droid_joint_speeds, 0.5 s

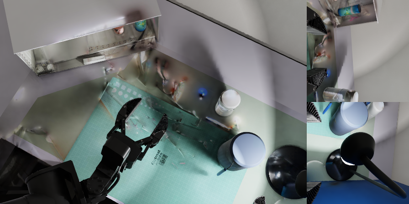R joints 37 -10 -7 -158 -15 82 -4, 260 -243 193, 54 4 -84, 11 -99 3, 105. L joints 22 23 -38 -93 9 -17 35, 331 118 106, 95 -7 -31, -9 -100 -4, 66. Camera 164 22 941, 22 12 -97, 47 -88 0

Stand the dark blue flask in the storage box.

[0.00, 0.00, 0.00, 0.00, 0.00, 0.00, 0.00, 0.00, 0.03, -0.10, -0.13, -0.01, -0.15, 0.06, 0.08, 0.37]
